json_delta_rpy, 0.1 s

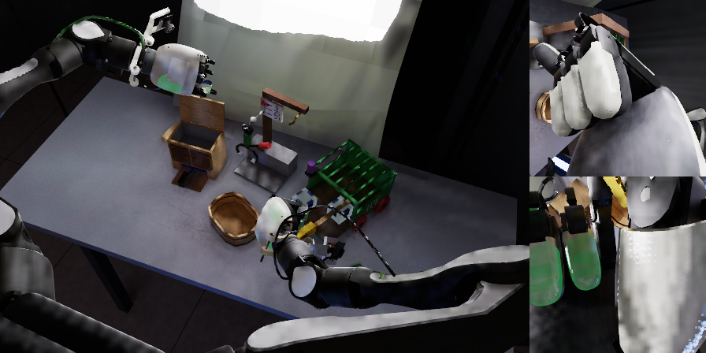R 355 -80 78, 38 -12 -92, -53 -84 -11, 17, tips 31 94 75, 35 54 80, 26 77 6, 42 73 -5, 58 70 -17. L 532 249 237, 42 2 -91, 6 -100 1, 39, tips 18 -101 73, 21 -41 88, 10 -74 11, 26 -74 1, 43 -74 -10. Camera -126 -221 880, 57 27 -77, 41 -91 0

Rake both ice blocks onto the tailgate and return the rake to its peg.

{"right": {"position": {"x": -8.9, "y": 4.2, "z": 0.0}, "grip": 0.00}, "left": {"grip": 0.47}}
